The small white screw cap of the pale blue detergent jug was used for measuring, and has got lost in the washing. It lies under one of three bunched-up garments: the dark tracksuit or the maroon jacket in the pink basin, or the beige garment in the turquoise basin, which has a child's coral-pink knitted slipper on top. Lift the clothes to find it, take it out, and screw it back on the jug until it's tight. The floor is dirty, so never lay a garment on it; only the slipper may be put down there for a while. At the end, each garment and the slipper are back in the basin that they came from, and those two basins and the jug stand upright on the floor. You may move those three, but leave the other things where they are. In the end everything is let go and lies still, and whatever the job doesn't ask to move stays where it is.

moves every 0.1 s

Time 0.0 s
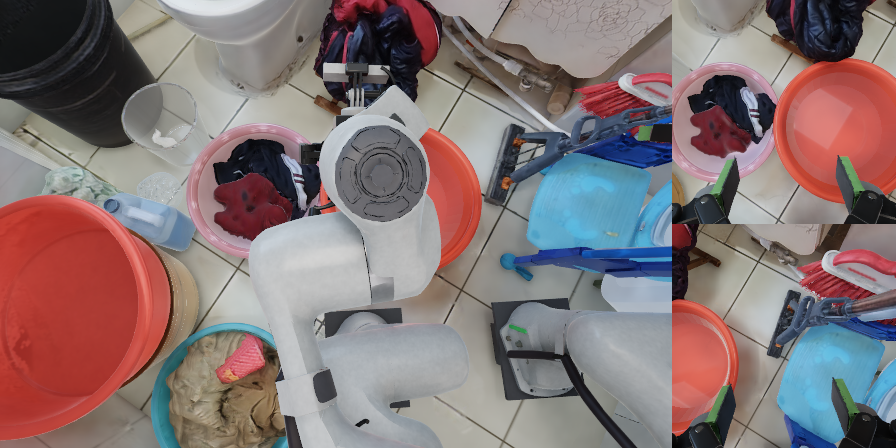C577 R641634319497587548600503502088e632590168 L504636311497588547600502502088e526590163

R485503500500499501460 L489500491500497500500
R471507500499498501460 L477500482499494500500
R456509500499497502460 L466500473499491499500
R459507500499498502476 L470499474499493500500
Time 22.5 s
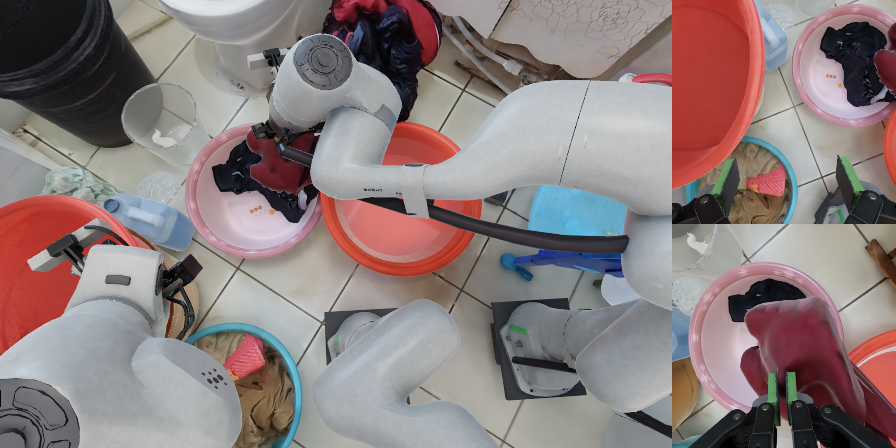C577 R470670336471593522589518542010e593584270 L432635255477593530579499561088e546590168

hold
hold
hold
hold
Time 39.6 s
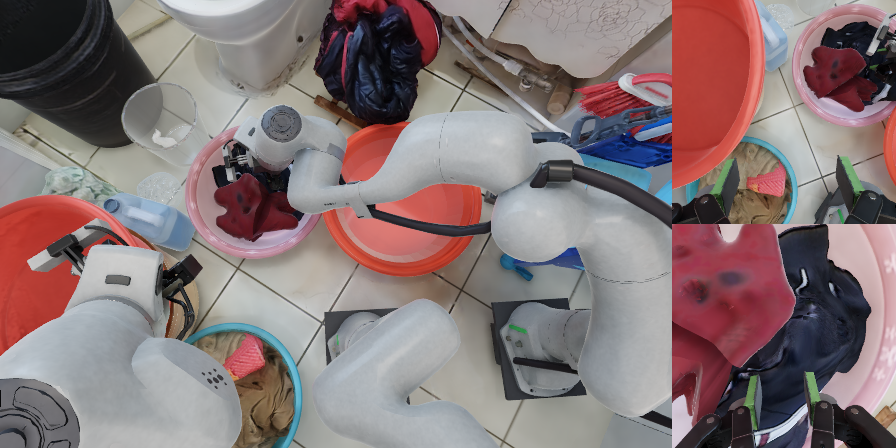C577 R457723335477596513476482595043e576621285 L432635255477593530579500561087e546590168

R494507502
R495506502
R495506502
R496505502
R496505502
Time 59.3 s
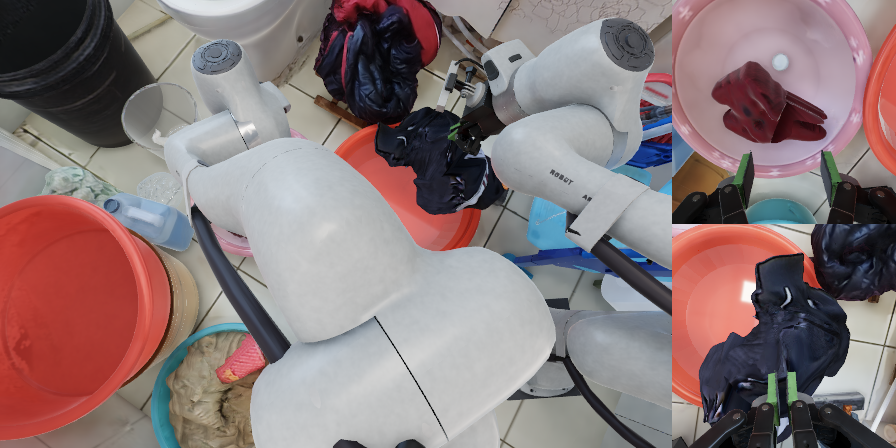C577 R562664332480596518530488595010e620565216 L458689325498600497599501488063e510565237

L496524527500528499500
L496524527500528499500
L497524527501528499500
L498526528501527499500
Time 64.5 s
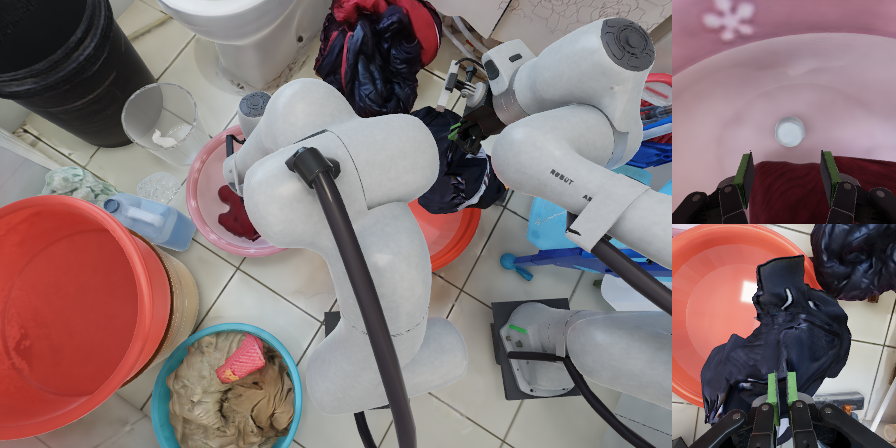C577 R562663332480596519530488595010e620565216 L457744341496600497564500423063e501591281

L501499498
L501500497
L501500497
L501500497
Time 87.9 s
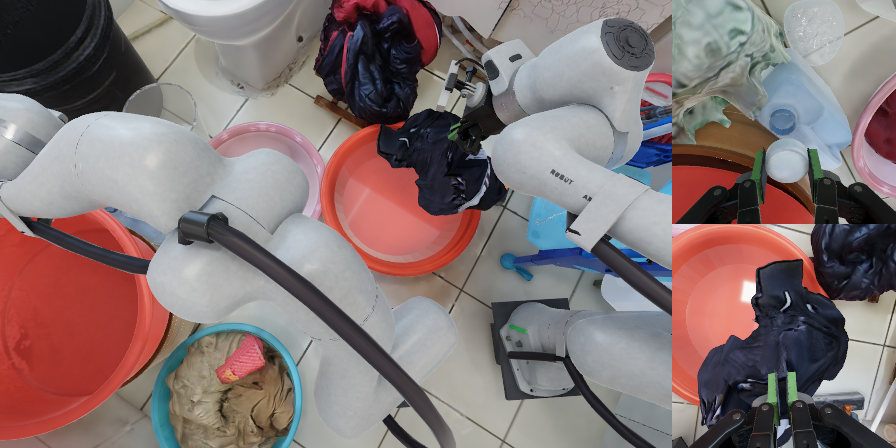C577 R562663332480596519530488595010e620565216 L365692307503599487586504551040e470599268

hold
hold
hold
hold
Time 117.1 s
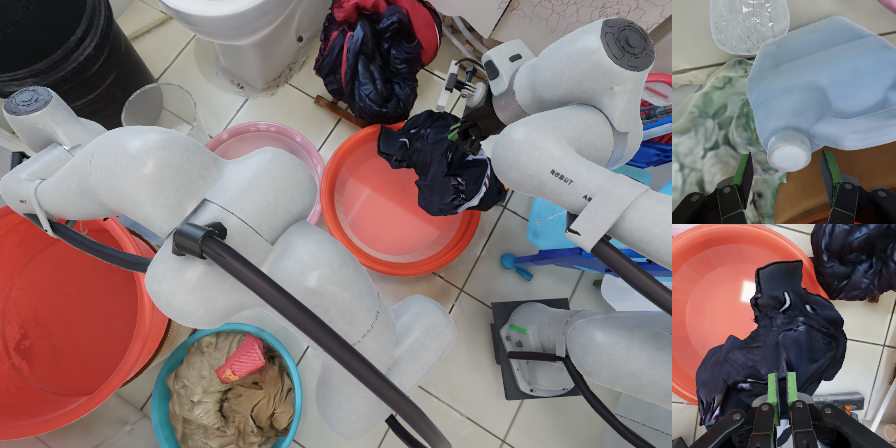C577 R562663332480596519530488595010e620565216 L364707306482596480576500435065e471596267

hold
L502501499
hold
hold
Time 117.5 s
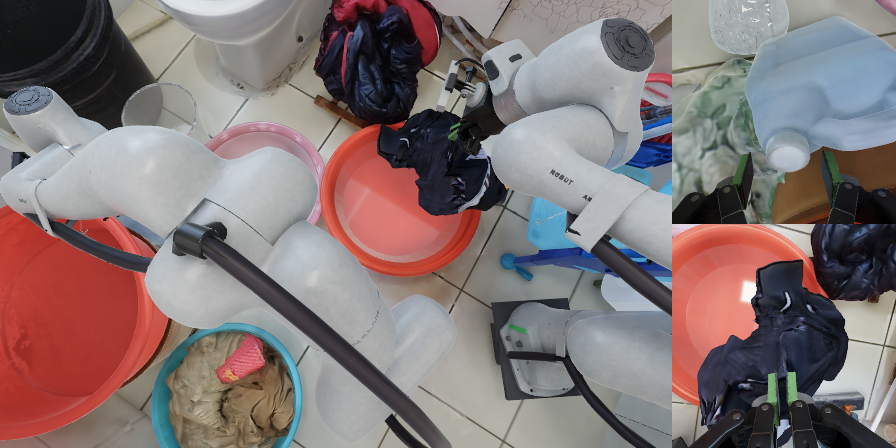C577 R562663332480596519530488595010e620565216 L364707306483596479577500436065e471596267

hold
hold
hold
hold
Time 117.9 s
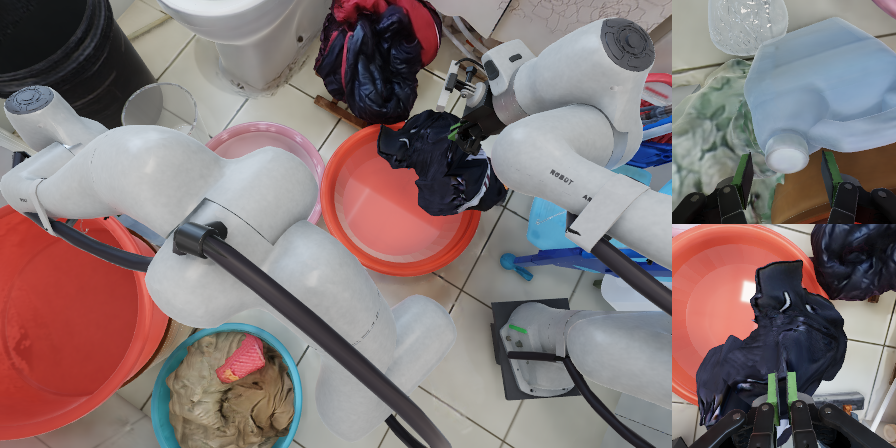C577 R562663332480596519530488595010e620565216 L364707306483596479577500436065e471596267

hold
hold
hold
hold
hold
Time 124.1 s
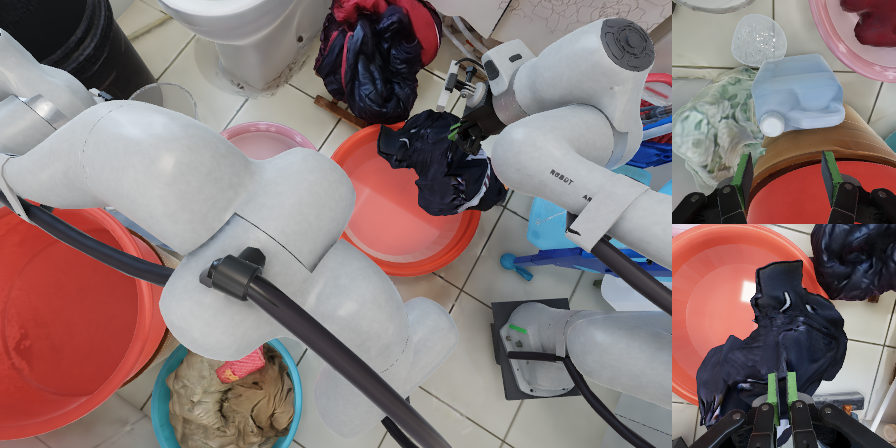C577 R562663332480596519530488595010e620565216 L377678313490599486588503453065e482583260

L539471499506488495500
L542470497507487494500
L544469497508486494500
R485501502500496500491 L545467493509485495500
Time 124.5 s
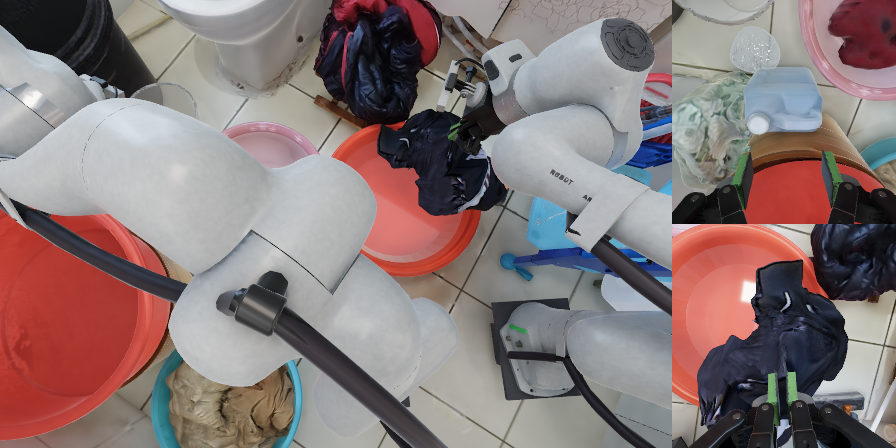C577 R562663332480596519530488595010e620565217 L384670314494599491593503464065e487578255

R470502504501492500491 L547467489509485495500
R457503506501489500491 L547468486509484495500
R447505509501487501491 L548470481509484495500
R442507511500486501491 L548471477510484496500
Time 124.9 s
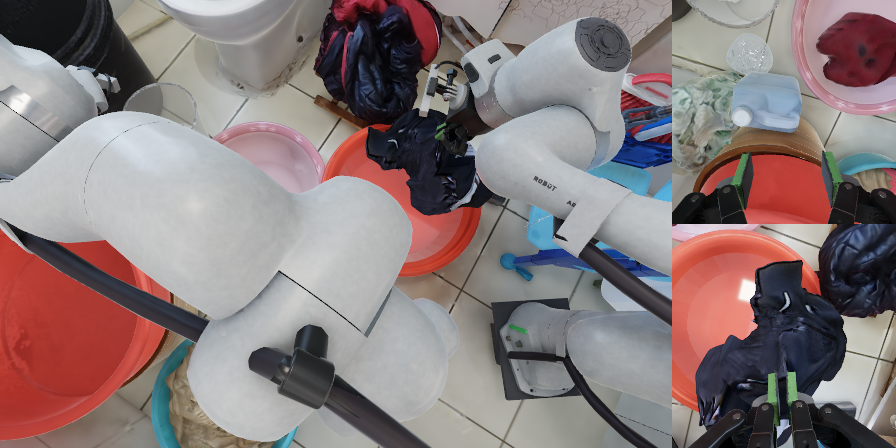C577 R555663332481596519523486596010e619565219 L392661312496600497597503476065e492572248

R442509513500486502491 L548473476510484496500
R441510513499486502491 L548474473510484497500
R440510513499487502491 L548475473511483497500
R441509512499487501491 L546476473511483498500
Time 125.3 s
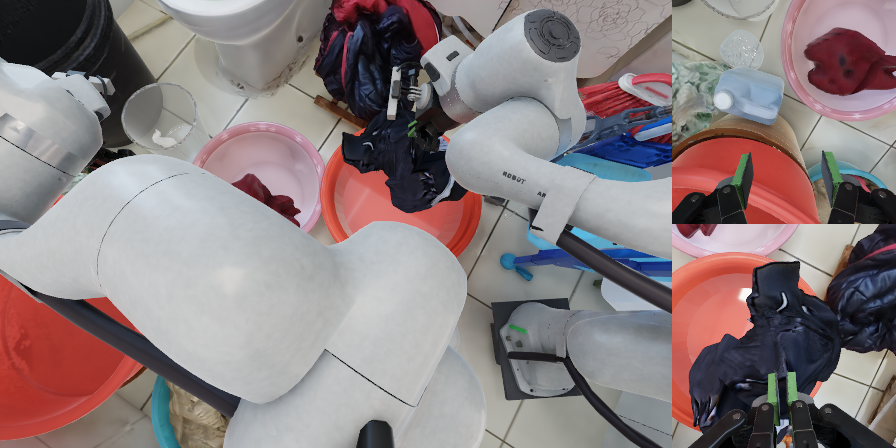C577 R539664335479596517508484598010e618564231 L402652304498600505600502495065e502566235

R440508512500487502491 L545478472511483499500
R439508511500487502491 L543479471511483500500
R440508510500487502491 L541480471511484500500
R439509509499487502491 L539481467510484501500
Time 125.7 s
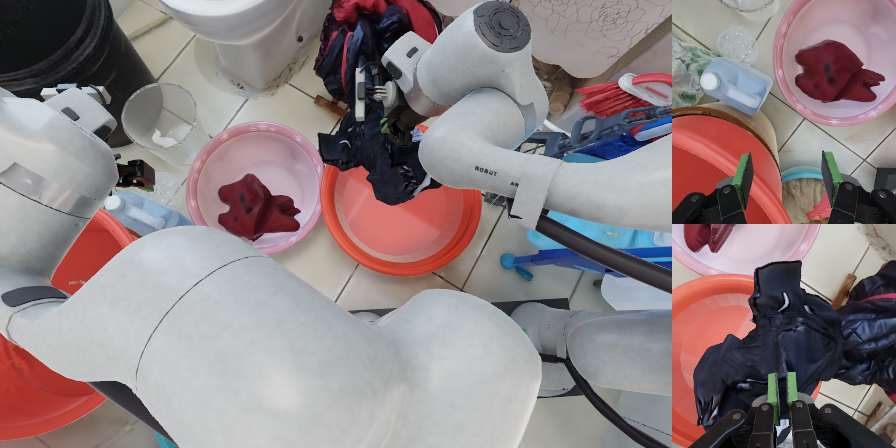C577 R525665337478596516496482598010e616566243 L411646296498599513599501512065e512564222

R438509509499486502491 L537482464510484502500
R438510508499486502491 L534484462509484503500
R438510507498486501491 L532486457509483504500
R438510506498487501491 L531488454508483504500
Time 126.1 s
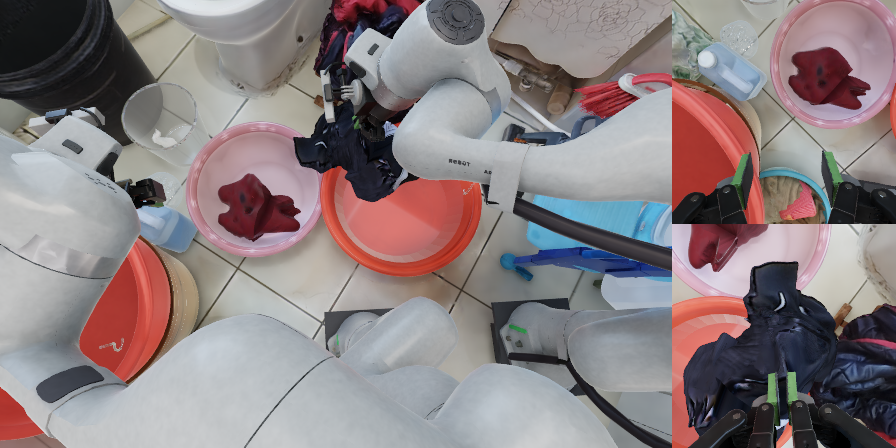C577 R511666340476596515483481597010e612570255 L418641286495598522596499528065e523565208

R439510505498487501491 L530490454507483505500
R439510505498487501491 L529491453506483505500
R440511505498487500491 L528493452506483506500
R440512505498486500491 L527493452506483506500
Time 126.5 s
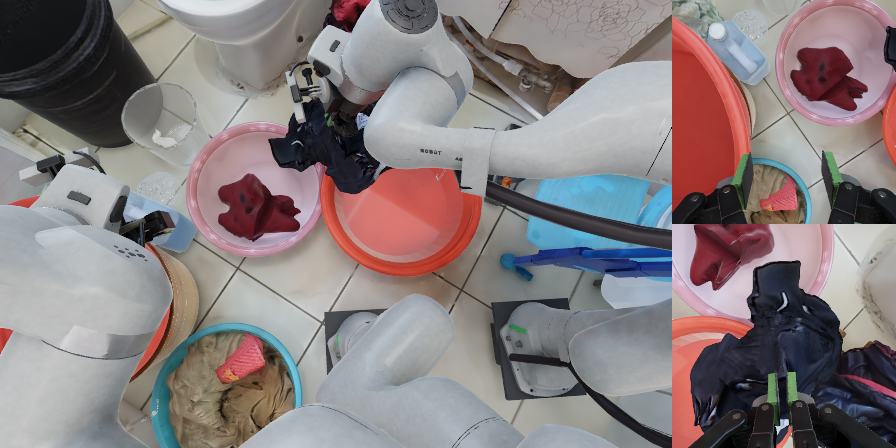C577 R496666342474596513473480594010e607576266 L424638272490596527590497543065e535569197

R453512504498489500491 L522496465504488506500
R453512503498488500491 L522496465504488506500
R452513503499487500491 L521496463503486506500
R447512503499485499491 L521495458504484506500
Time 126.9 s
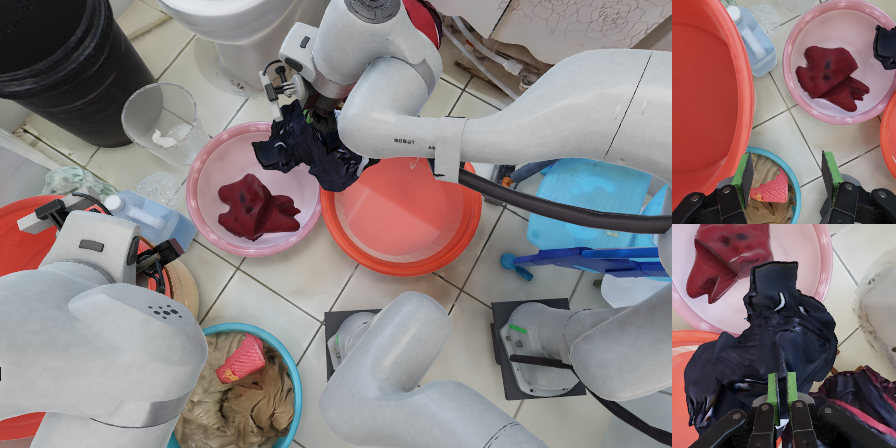C577 R486667344474596511465480592010e601582273 L428636262484594530584497554065e547575191

R455512501499487500491 L518496466503487506500
R451513501499486500491 L515498478501492505500
R449514502499485500491 L512500490500496504500
R447514502500484499491 L509502497498498503500
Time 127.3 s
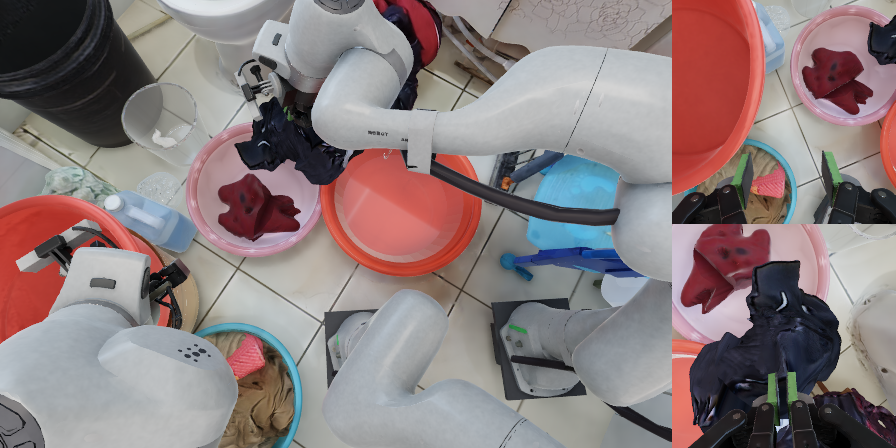C577 R475667346473596509457480588010e594590278 L431635255480592532580497560065e555580188

R453514500499487500491 L506502499498498503500
R455515499499488500491 L505502499498498503500
R460515498499488500491 L504500500498498503500
R464514498499489500491 L504499499
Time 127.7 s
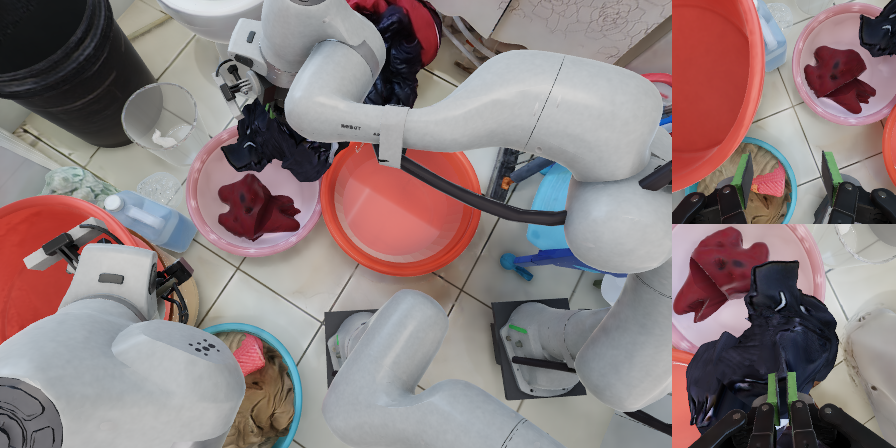C577 R466668347473596507450480584010e586599280 L431636255478593530579499561065e556581188

R467513497499489500491 L503498498
R469513496500490500491 L501499497
R472513495500491500491 L500500498
R474514494500491500491
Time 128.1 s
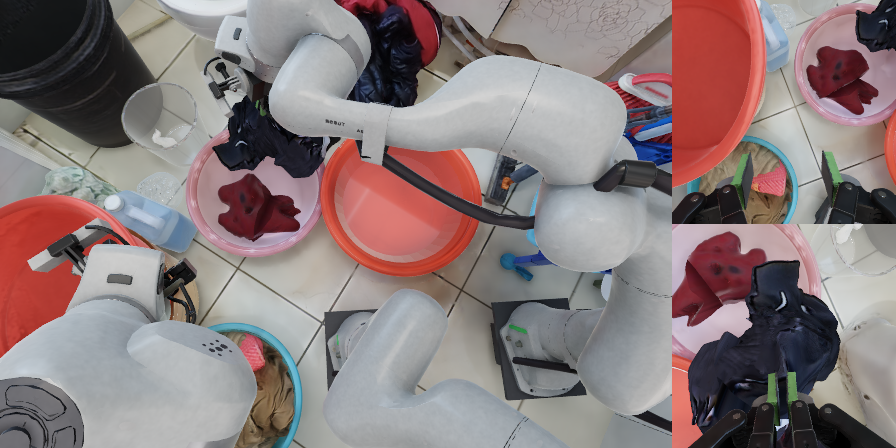C577 R461668349473596506447480582010e581606281 L432635255476592530579500562065e558582188

R475514492500491500491
R476514492500491500491
R477513492500492500491
R480513491499493500491
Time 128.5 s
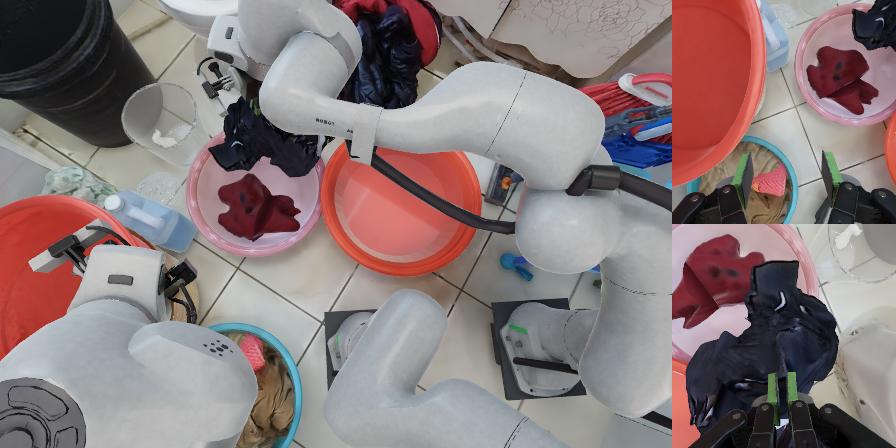C577 R458668349473596506445480581010e577610281 L432635254476592530578500562065e558582188

R482513491499493500491
R485513490500493500491
R486513490500493500491
R487513489500494500491
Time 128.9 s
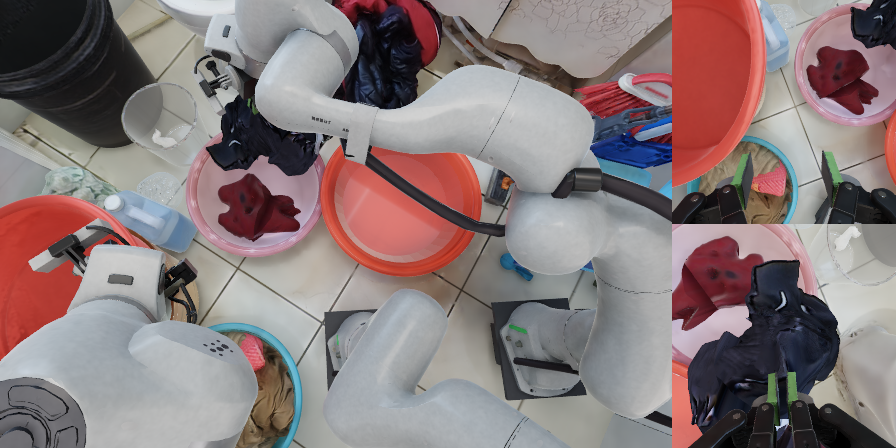C577 R457669350473596505444480580010e575613281 L432635255476592530579500562065e558582188

R487513488500494500491
R488512489500495500491
R491509492500496500491
R496504497
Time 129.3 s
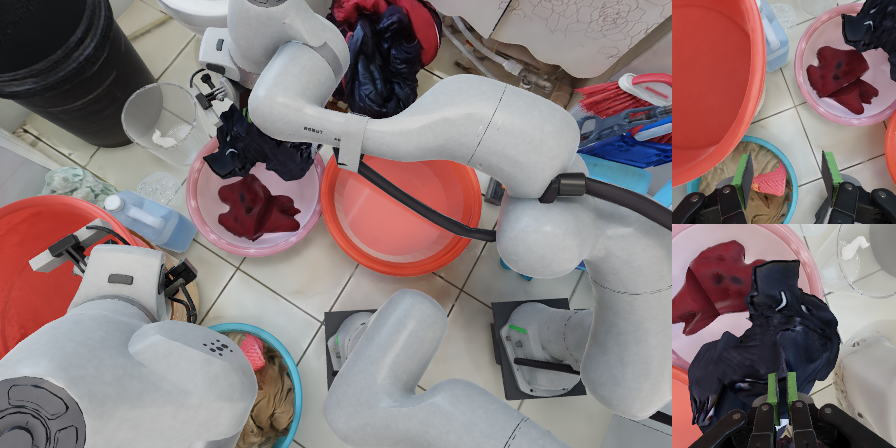C577 R454672346473596504440480578010e573616280 L432635255476593530578500562065e558582188

hold
R502497503
R503497502 L499498500
R502498500 L499498500
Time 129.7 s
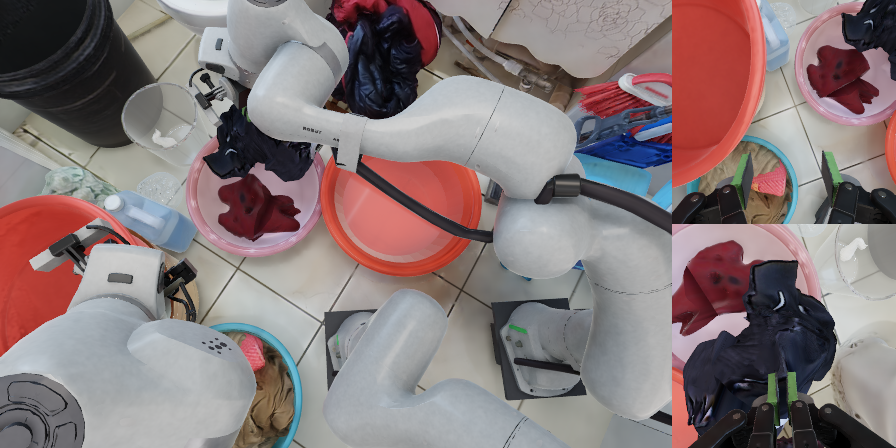C577 R454672347473596504440479577010e573616280 L432636255476593529578500562065e558582188

R502500499 L499497500
R502500499 L500498500
R502500499
R502500498
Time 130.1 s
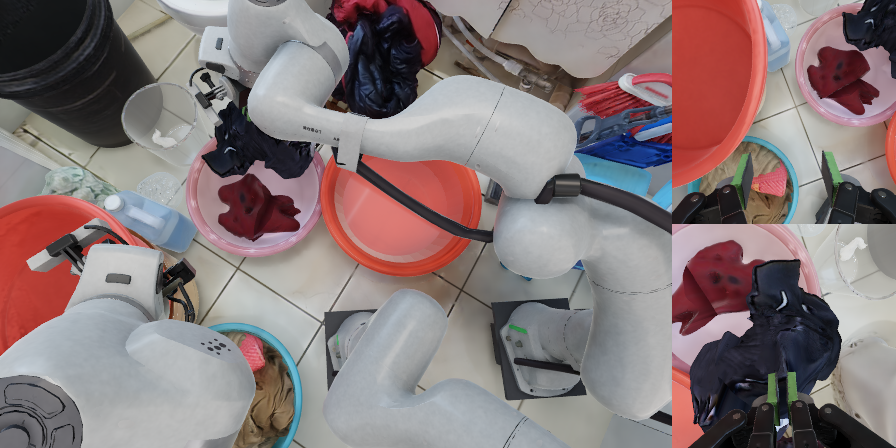C577 R454672347473596504440479577010e573616280 L432635255476593529578500562065e558582188

R502500498
R501500498
R501500497
R501500497
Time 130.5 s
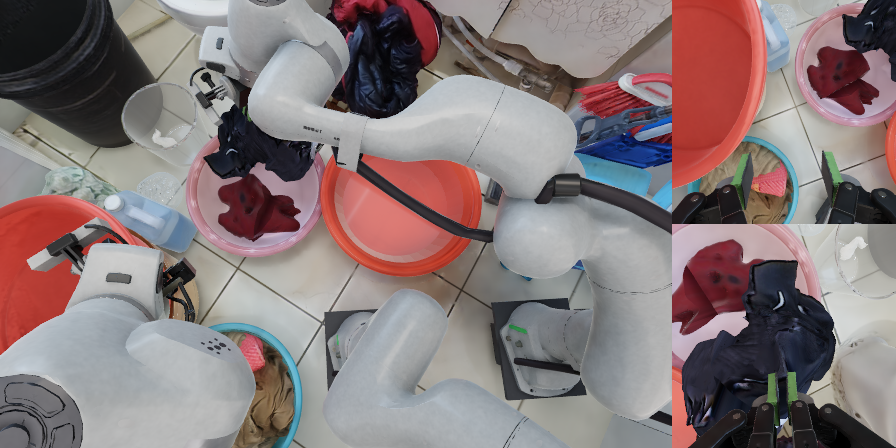C577 R454672348473596504440480577010e573616280 L432635255476593529579501562065e558582188

R501500498
R501500498
R501499498
R501499498
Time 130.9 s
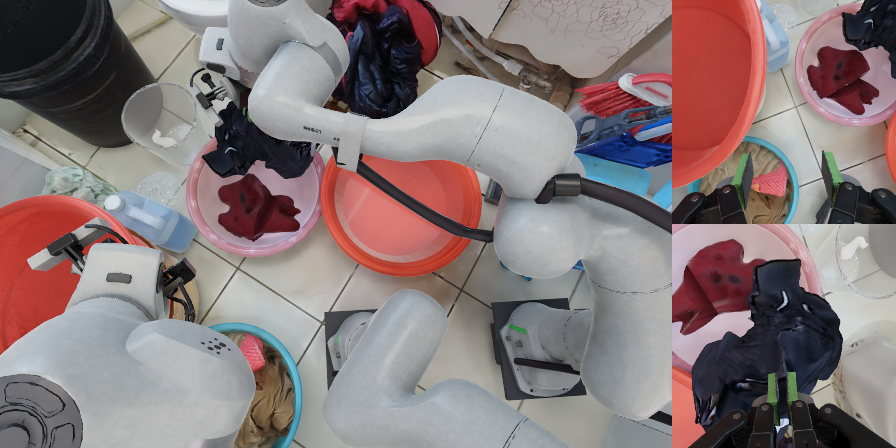C577 R454672347473596504440480577010e573616280 L432635255476593529579501562065e558582188

R501499498
hold
hold
hold
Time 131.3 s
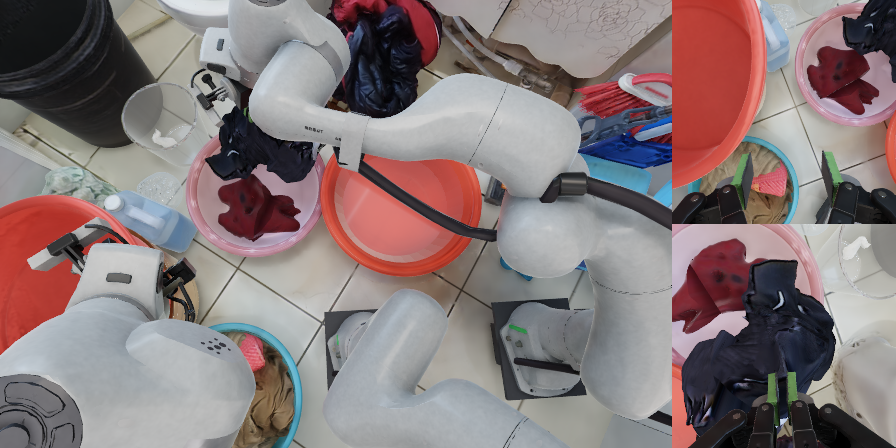C577 R455672347473596504439480577010e574615280 L432635255476593529579501562065e558582188

hold
R498500501
R497500501
R497500501
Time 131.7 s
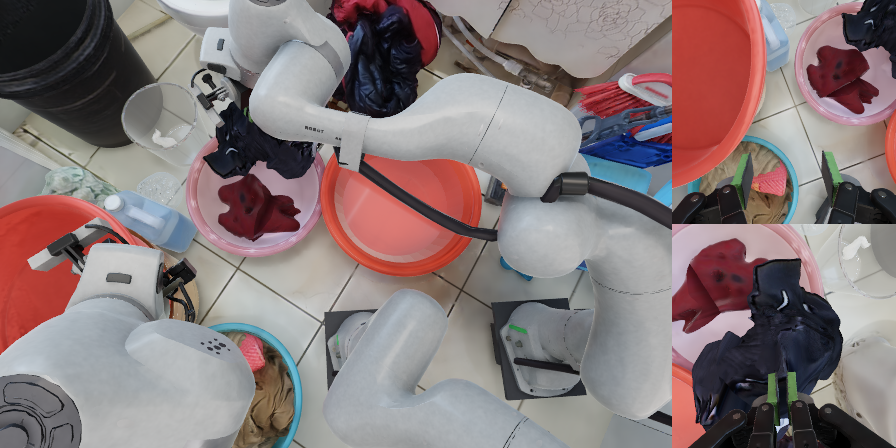C577 R455672347473596504440480577010e574615280 L432635255477593529579500562065e558582188

R498500501
R498500500
R498500500
hold
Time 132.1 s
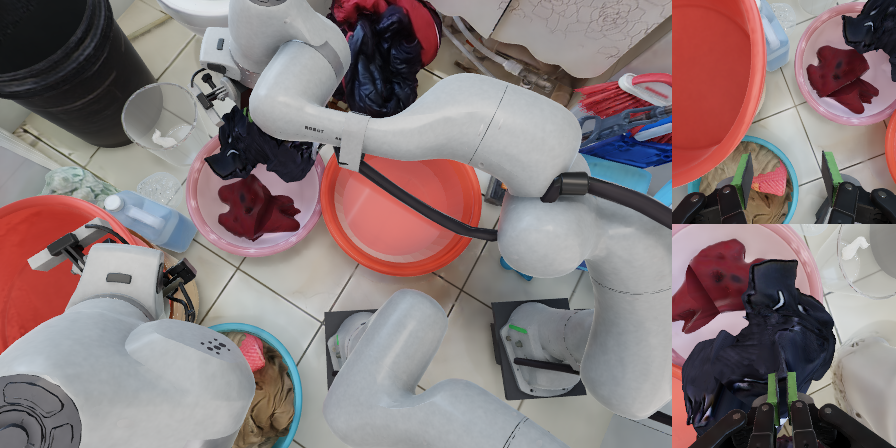C577 R455672347473596504440480577010e574615280 L432635255477593529579500562065e558582188

hold
hold
hold
hold
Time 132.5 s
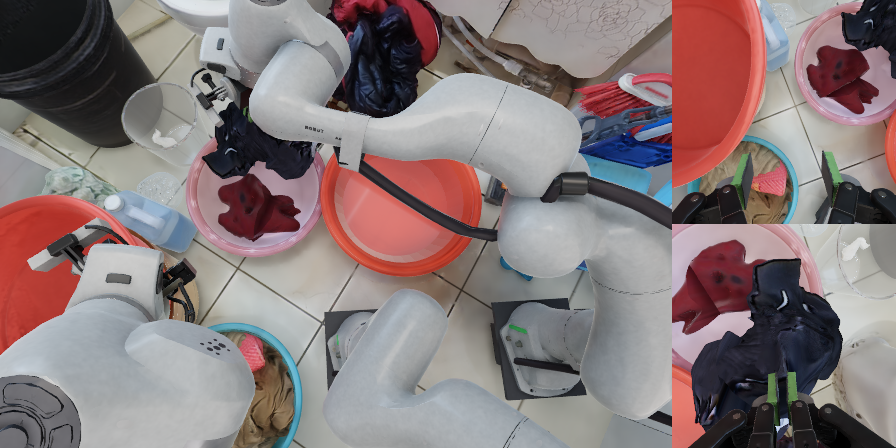C577 R454672347473596504440480577010e574615280 L432635255477593529579500562065e558582188

hold
hold
hold
hold
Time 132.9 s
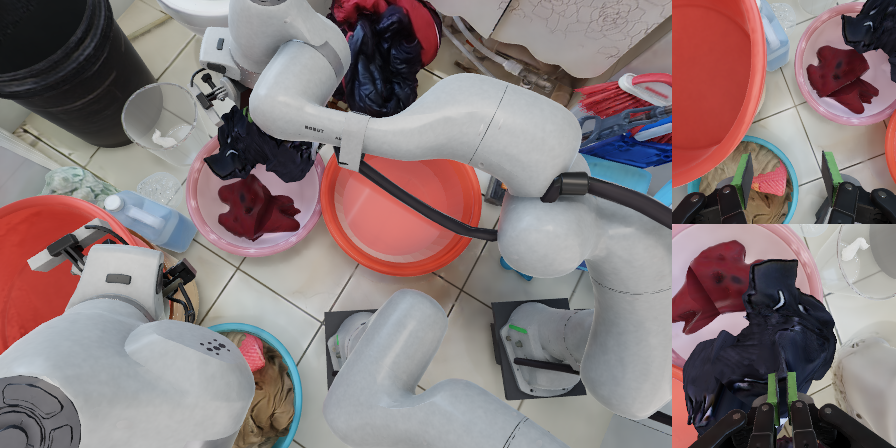C577 R454672347473596504440480577010e574615280 L432635255477593529579500562065e558582188

hold
hold
hold
hold
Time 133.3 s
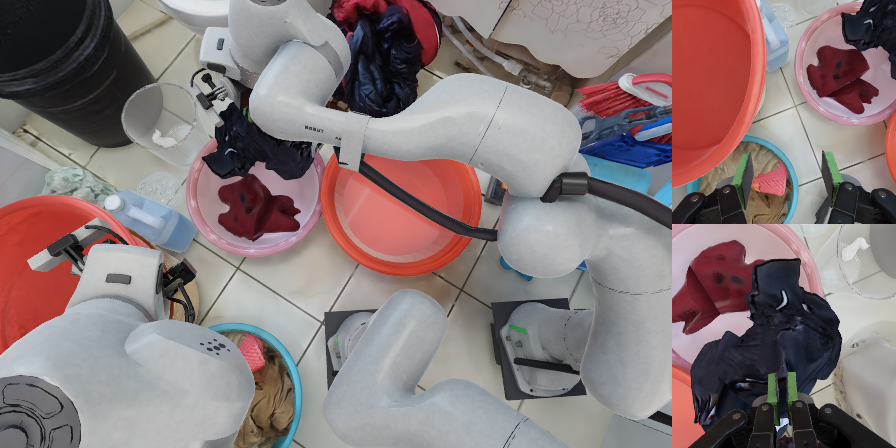C577 R454672347473596504440480577010e574615280 L432635255477593529579500562065e558582188

hold
hold
hold
hold
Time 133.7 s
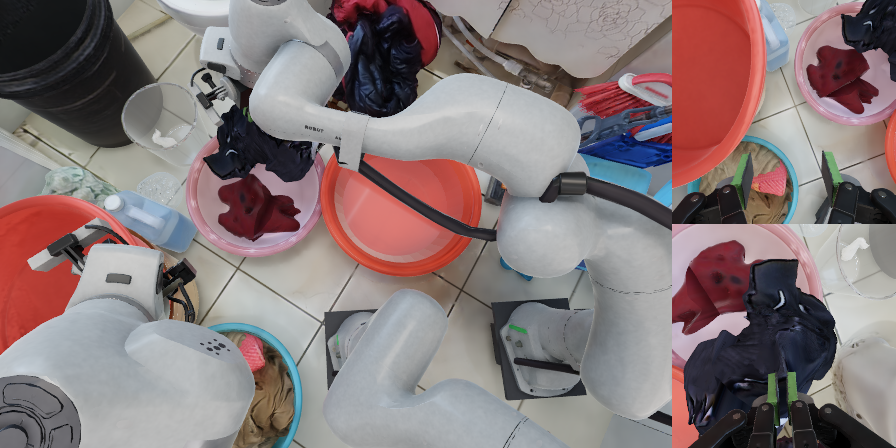C577 R454672347473596504440480577010e574615280 L432635255477593529579500562065e558582188

hold
hold
hold
hold
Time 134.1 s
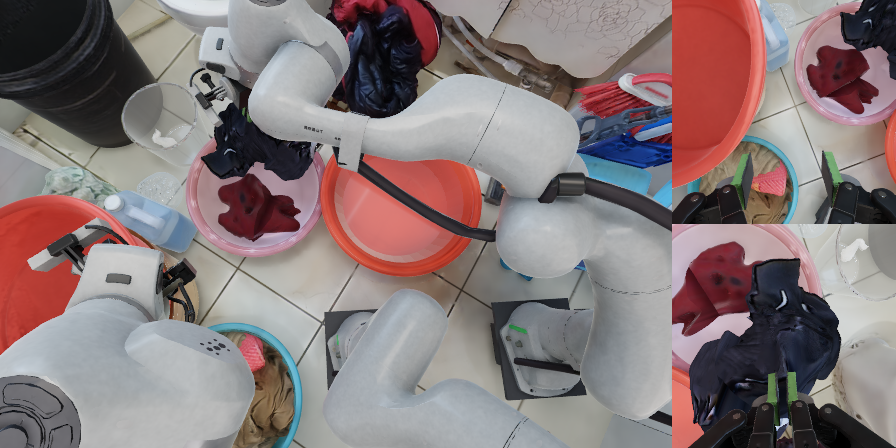C577 R454672347472596504440480577010e573616280 L432635255477593529579500562065e558582188

hold
hold
hold
hold
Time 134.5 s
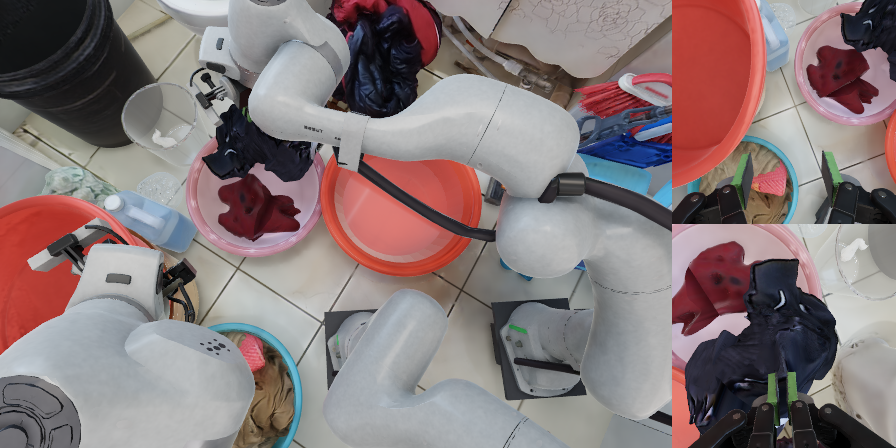C577 R454672347472596504440480577010e573616280 L432635255477593529579500562065e558582188

hold
hold
hold
hold
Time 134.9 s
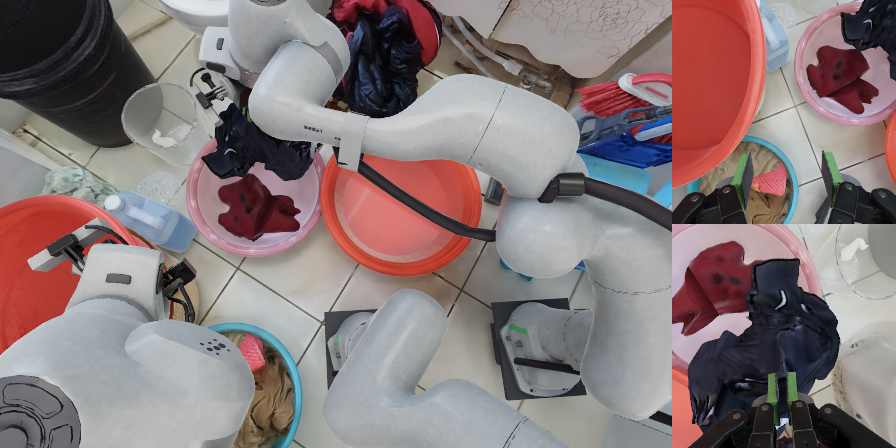C577 R454672347473596504440480577010e573616280 L432635255477593529579500562065e558582188

hold
hold
hold
hold
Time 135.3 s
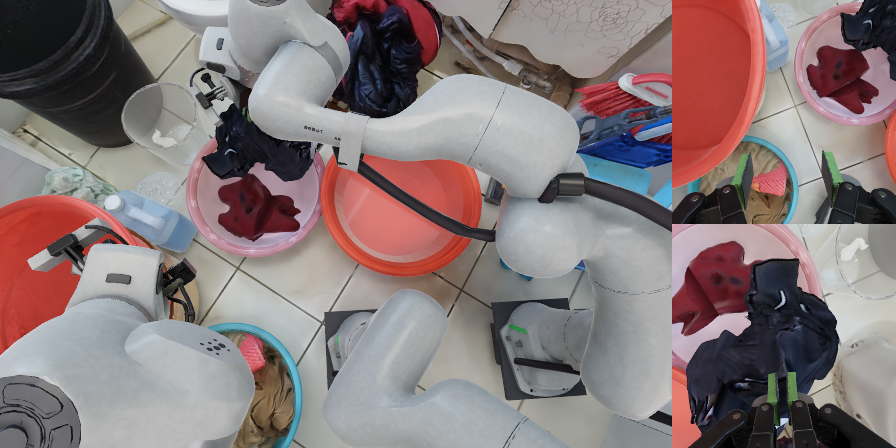C577 R454672347473596504440480577010e573616280 L432635255477593529579500562065e558582188

hold
hold
hold
hold
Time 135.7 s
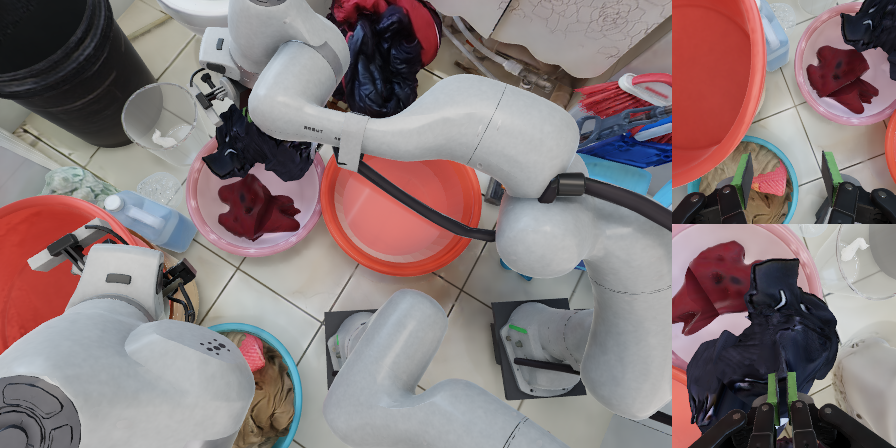C577 R454672347473596504440480577010e573616280 L432635255477593529579500562065e558582188

hold
hold
hold
hold
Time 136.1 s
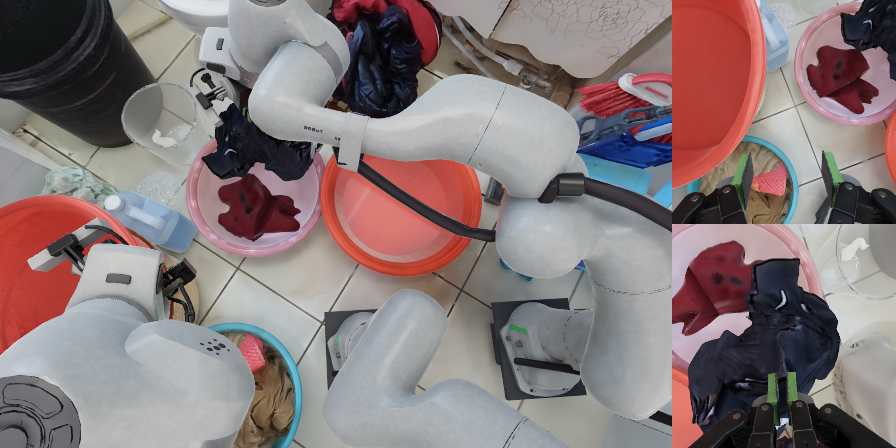C577 R454672347473596504440480577010e573616280 L432635255477593529579500562065e558582188

hold
hold
hold
hold
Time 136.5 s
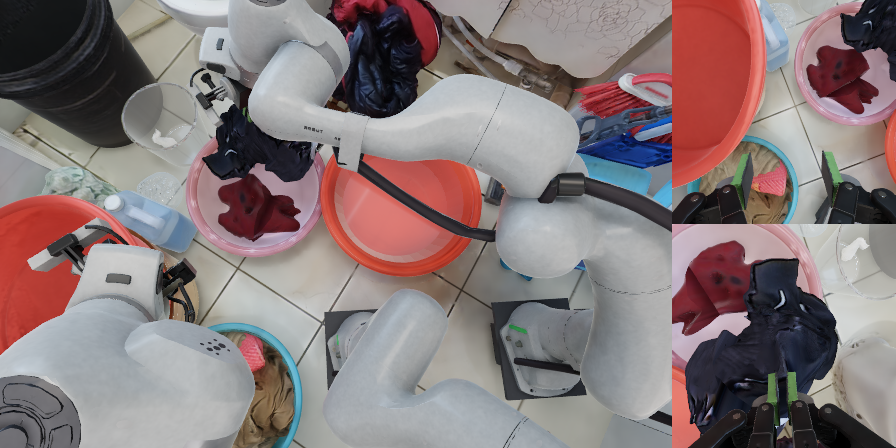C577 R454672347473596504440480577010e573616280 L432635255477593529579500562065e558582188

hold
hold
R500515500
R500530499
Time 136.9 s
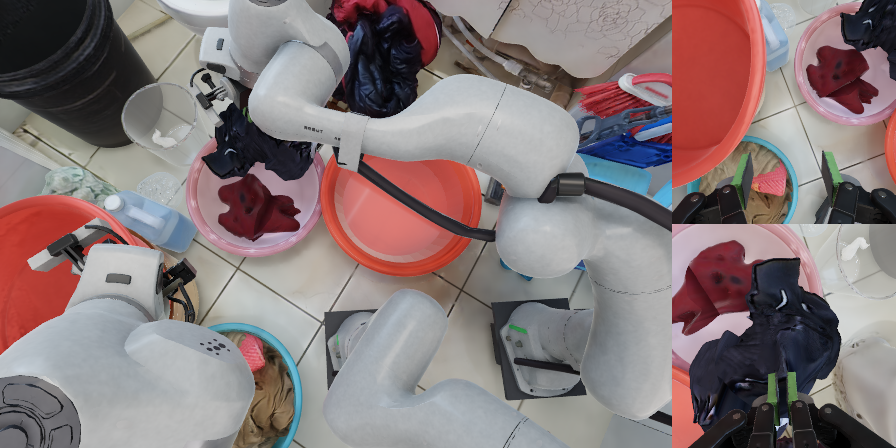C577 R454673347473596504440480577010e573616280 L432635255477593530579500562065e558582188

R500537499
R500547498
R500550498
R502545498
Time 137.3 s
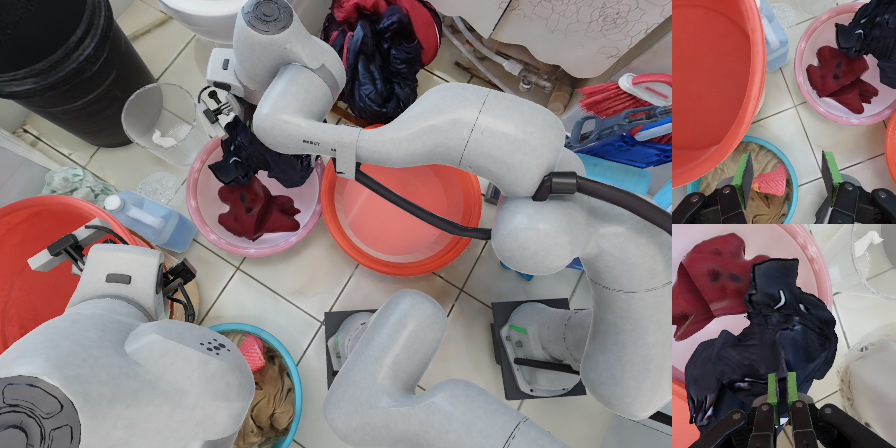C577 R453685347473596504440480577010e573618281 L432635255477593530579500562065e558582188

R503545498
R503546496499501501491
R503542495
R503546491499505500491
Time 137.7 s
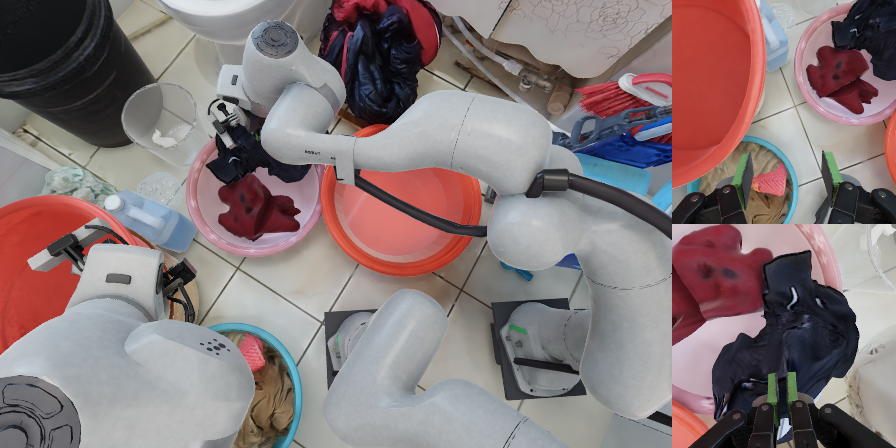C577 R453696347472596504442480579010e574620283 L432635255477593530579500562065e558582188

R504548487500508500491
R506541486500507499491
R509544486500508498491
R512544488501509497491
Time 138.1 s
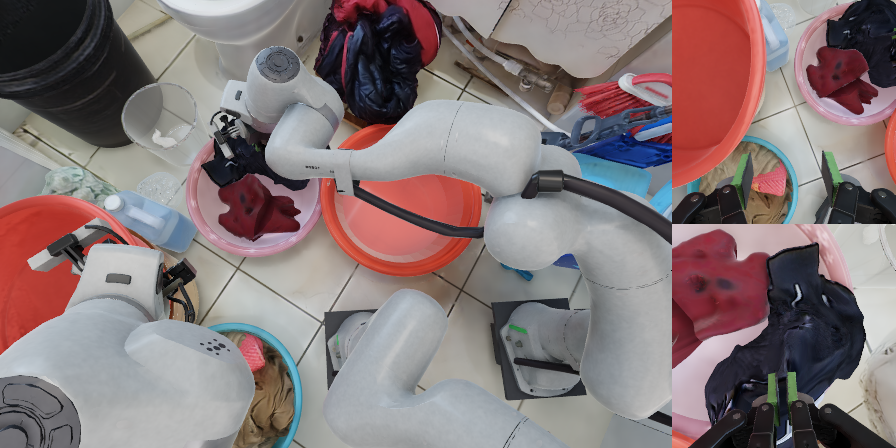C577 R452705344471596505450480584010e573621283 L432635255477593530579500562065e558582188

R512541490501509497491
R513539492502509497491
R513534495503509498491
R513530498503509498491
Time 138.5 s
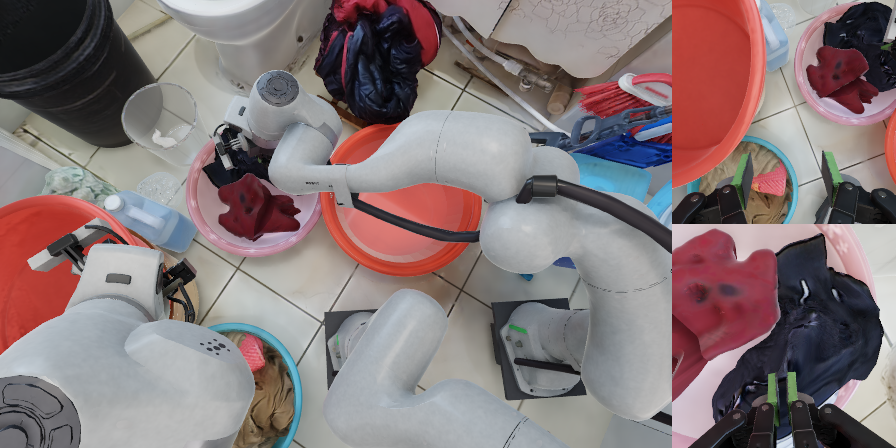C577 R452713340473596506458482589010e572621282 L432635255477593530579500562065e558582188

R513524501503507498491
R513520502503506498491
R513518504504506498491
R513519504504506498491
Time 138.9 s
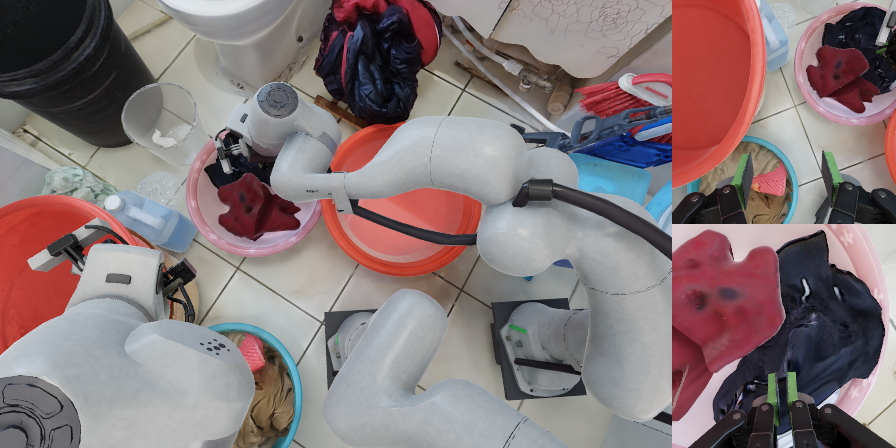C577 R452717338473596508465483592010e572622281 L432635255477593530579500562065e558582188

R514519504504506498491
R514519504504506498491
R514517504504505498491
R514514504503503498533
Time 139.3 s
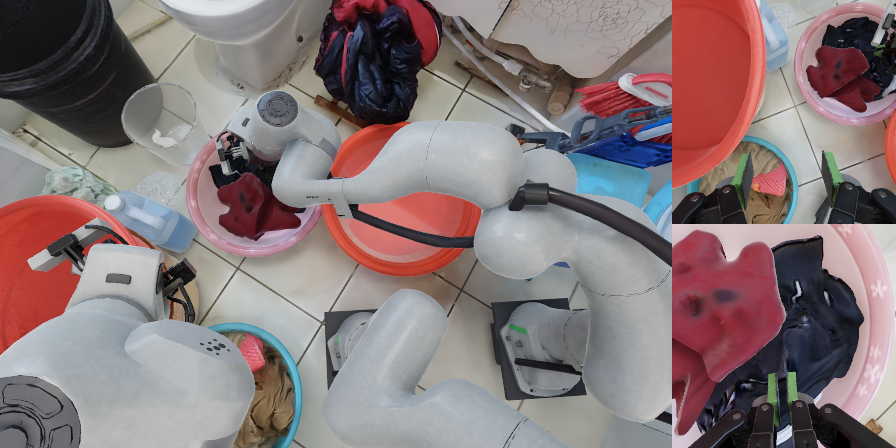C577 R453719338474596510470482594010e571622280 L432635255477593530579500562065e558582188

R513512504503501498533
R513510505503500498533
R512510502503500498520
R511511499502499498507
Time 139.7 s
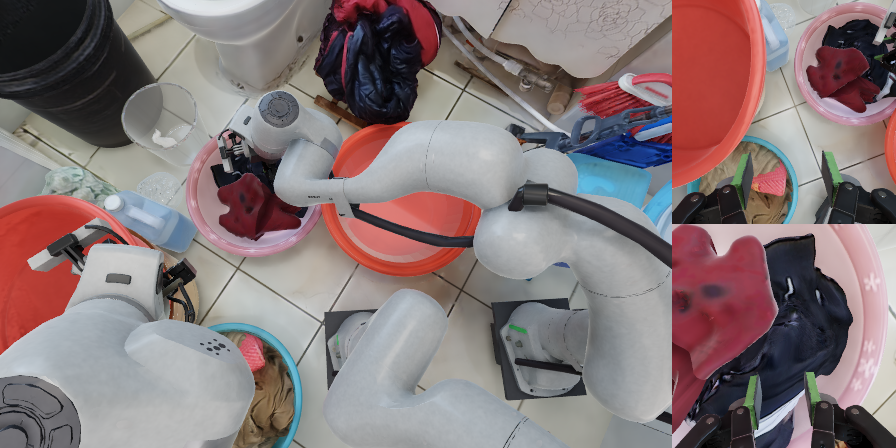C577 R454720340474596513471480594043e571622280 L432635255477593530579500562065e558582188

R510511496
R509509494
R508506497
R505502499
